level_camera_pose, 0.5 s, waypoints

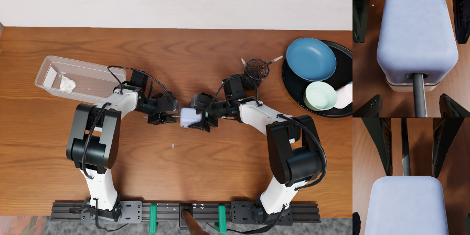R 65 835 301, -82 57 4, 6 1 100, 85. L -2 847 304, 78 62 -7, -7 -2 -100, 47. Camera 895, 1 94 33, 100 -1 0
R516709325418557504506501600085 L499712326578562493493498400047

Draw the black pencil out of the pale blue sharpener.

R516709325418557504506501600016 L499712326578562494493499400000
